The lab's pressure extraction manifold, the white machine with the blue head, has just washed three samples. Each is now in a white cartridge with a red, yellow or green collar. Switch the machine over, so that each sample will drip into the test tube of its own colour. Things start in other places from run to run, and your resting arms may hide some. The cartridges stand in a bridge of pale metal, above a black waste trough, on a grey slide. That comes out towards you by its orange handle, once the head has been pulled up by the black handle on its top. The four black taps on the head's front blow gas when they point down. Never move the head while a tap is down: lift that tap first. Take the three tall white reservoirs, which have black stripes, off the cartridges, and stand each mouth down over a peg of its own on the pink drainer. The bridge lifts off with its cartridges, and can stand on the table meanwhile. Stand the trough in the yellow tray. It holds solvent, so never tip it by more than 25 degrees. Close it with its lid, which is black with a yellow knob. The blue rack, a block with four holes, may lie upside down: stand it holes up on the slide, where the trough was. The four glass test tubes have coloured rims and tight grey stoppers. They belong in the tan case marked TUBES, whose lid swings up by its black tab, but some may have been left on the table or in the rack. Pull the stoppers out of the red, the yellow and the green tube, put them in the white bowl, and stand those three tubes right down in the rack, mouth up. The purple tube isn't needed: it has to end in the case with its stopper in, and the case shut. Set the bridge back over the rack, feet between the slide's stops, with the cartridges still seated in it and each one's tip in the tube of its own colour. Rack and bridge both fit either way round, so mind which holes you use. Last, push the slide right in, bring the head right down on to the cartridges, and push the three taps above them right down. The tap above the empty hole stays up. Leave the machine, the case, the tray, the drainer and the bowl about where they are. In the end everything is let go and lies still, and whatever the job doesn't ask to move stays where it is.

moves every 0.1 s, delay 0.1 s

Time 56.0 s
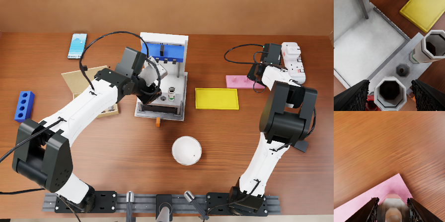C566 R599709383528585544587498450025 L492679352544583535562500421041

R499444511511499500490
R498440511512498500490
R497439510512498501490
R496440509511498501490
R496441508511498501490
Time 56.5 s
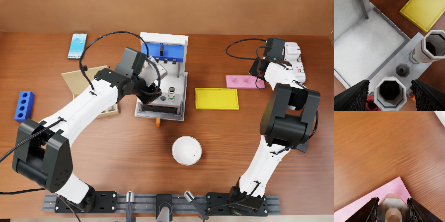C566 R599700384527584548587500451025 L492679352544583535562500421041

R500472501505500500490
R502503494499501498490
R503508493
R502507493
R501504494
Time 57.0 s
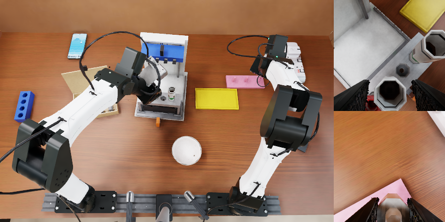C566 R599699384526583548587501451025 L492679352544583535562500421041

R502500495
R502499496
R502499496
R501499496
R502499496
R502499496
R501499496
R501499496
R501499496
R501499496
R501499496
R501498496
R501496498
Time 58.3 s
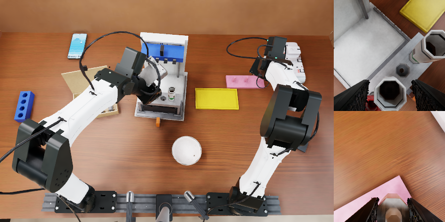C566 R599701383527584547587500451025 L492679352544583535562500421041

R501494500
R501494500
R501494500
R501494500
R501493500
R500493500
R501494500
R501494500
R501494500
R500498500500500500490
R500503499
R500509498498500501490
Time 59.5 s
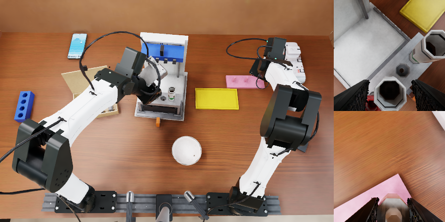C566 R599701383527584547587499451025 L492679352544583535562500421041

R500515497496500501490
R500520498496500501490
R500524498495500501490
R500524499496500501490
R500521500497500501490
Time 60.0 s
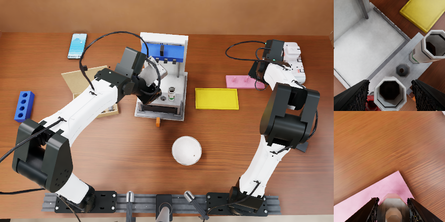C566 R599706383527586544587498451025 L492679352544583535562500421041

R500518500497500501490
R500517499497500501490
R500513499
R500509500
R500509499
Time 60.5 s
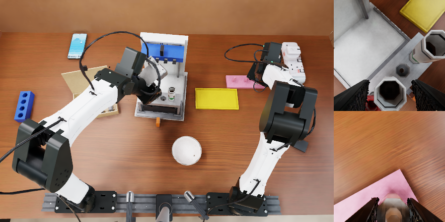C566 R599709383526586543587498451025 L492679352544583535562500421041

R500509499
R500509499
R500509499
R500509499
R500509499
R500508498
R500508498
R500490499501500500490
R500471500504500500490
R500464501505500500490
R499457502507500499490
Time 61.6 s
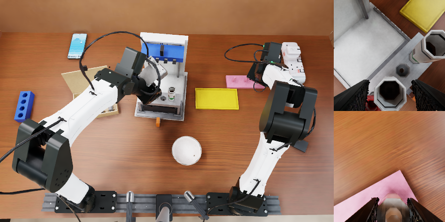C566 R599709382526587542587498451025 L492679352544583535562500421041

R500448507510500499490
R501440510512500499490
R501434512514499498490
R501429515515499498490
R501459510509500499490
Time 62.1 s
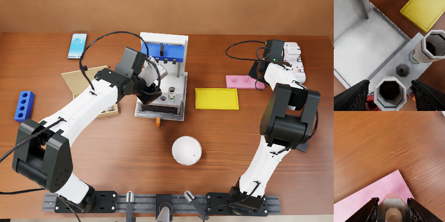C566 R599701383527584546587499450025 L492679352544583535562500421041

R501491503503500500490
hold
R500498500
R499497499
R500495499
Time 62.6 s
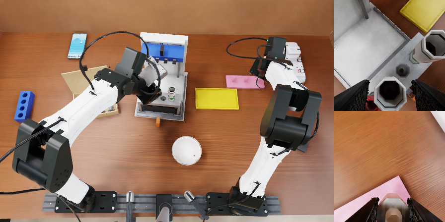C566 R599701383527584547587499450025 L492679352544583535562500421041

R500494500
R500493500
R500493500
R500493500
R500493500
R500493501
R500493500
R500493501
R500493500
R500492501
R500493501
R500492501
R500492501
R500492501
R500492501
R500492501
R500493501
R500493501
R500493501
R500493501
R500493501
R500499500500500500490
R500505499499500501490
R500511499498500501490
R499518499497500501490
R499524499496500501490
R500530498494500501490
R500533497493500501490
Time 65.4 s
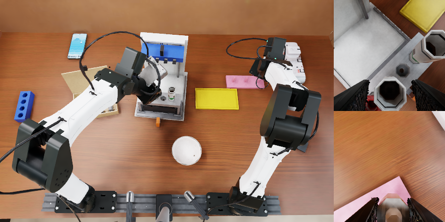C566 R599703384527584546587499451025 L492679352544583535562500421041

R499531497494500501490
R500522499496500501490
R500516499
R500515499
R499514499
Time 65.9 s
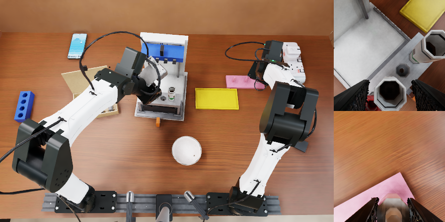C566 R599707383526586544587499451025 L492679352544583535562500421041

R499514499
R500514499
R500514499
R500514499
R500514499
R500514499
R500511499
R500505500
R500504501
R500504501
R500504501
R500504501
R500504501
R500504501
R500504500
